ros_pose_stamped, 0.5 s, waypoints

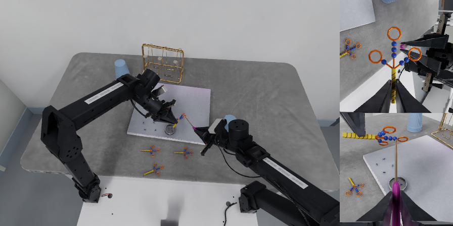R 229 -94 167, 52 75 -41, 82 -57 -1, 8. L 234 -2 212, -21 -74 -63, -18 -61 77, 4. Camera -166 2 853, 57 2 -82, 6 -100 2
right_pose: {position: {x: 0.2290, y: -0.0945, z: 0.1667}, orientation: {x: -0.745, y: -0.386, z: -0.479, w: 0.257}}
right_gripper: {position: 0.0083}
left_pose: {position: {x: 0.2342, y: -0.0016, z: 0.2124}, orientation: {x: 0.895, y: -0.126, z: -0.056, w: 0.424}}
left_gripper: {position: 0.0041}

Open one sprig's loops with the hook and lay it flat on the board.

right_pose: {position: {x: 0.2457, y: -0.0880, z: 0.1571}, orientation: {x: -0.742, y: -0.391, z: -0.481, w: 0.254}}
right_gripper: {position: 0.0000}
left_pose: {position: {x: 0.2341, y: -0.0016, z: 0.2123}, orientation: {x: 0.895, y: -0.126, z: -0.057, w: 0.423}}
left_gripper: {position: 0.0000}
